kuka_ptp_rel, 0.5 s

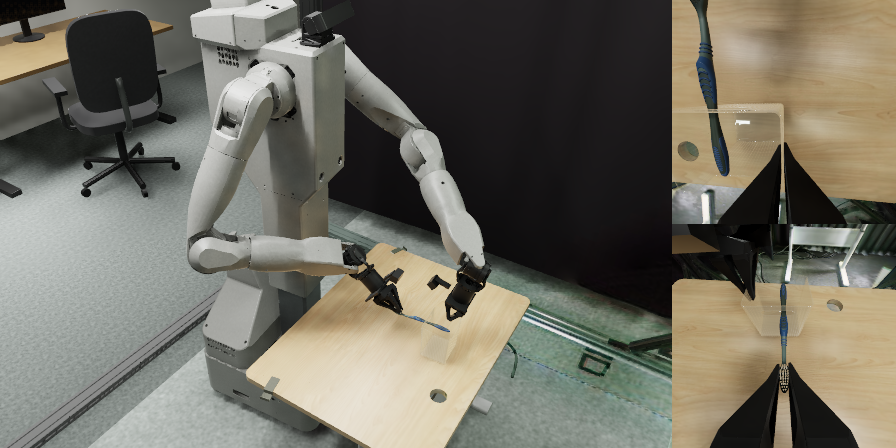R joints 11 -31 37 105 -43 -16 -44, 446 -138 113, 78 -3 -62, -3 -100 0, 11. L joints 57 3 -90 -40 -31 -51 64, 592 -78 94, -26 -4 -97, 3 100 -5, 3. Torso joints -275. Base. Camera 918 -1411 1347, -39 73 -56, 88 48 0

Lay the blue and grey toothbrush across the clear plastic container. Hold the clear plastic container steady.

R: PTP_REL {A1 -5.17, A2 4.60, A3 -4.04, A4 -4.07, A5 -2.30, A6 -9.54, A7 2.53}
R: GRIP(0.0)
L: GRIP(0.0)
